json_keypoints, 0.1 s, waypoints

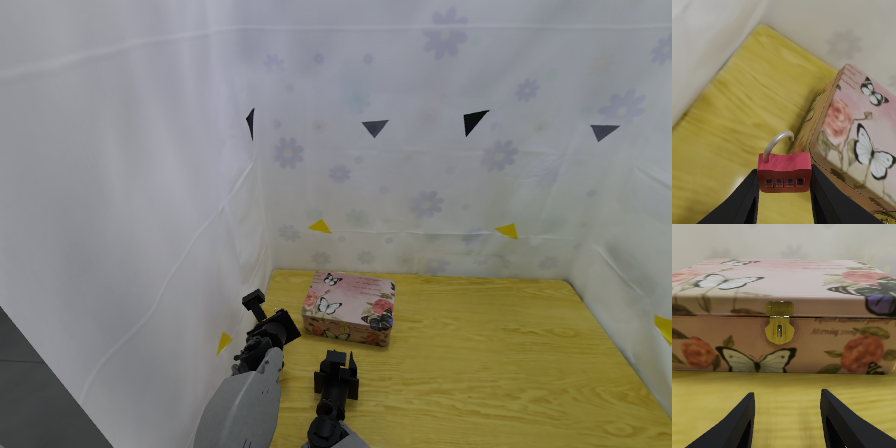R 663 45 40, 98 -18 -12, -18 -98 1, 40. L 703 197 125, 87 -1 -50, 24 -87 43, 31. Base. Camera 152 61 776, 83 0 -55, 0 -100 0
{"right": {"points": [546.0, 66.3, 53.9, 668.6, 74.6, 39.2, 657.9, 15.5, 39.8]}, "left": {"points": [599.2, 198.1, 185.2, 709.3, 175.3, 136.4, 697.0, 219.3, 114.4]}, "base": [0.0, 0.0, 0.000]}

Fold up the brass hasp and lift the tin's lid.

{"right": {"points": [570.7, 61.8, 56.1, 693.3, 70.9, 43.6, 683.2, 12.2, 43.6]}, "left": {"points": [599.0, 197.9, 185.3, 708.1, 179.6, 134.4, 698.1, 214.5, 116.6]}, "base": [0.0, -0.1, 0.000]}
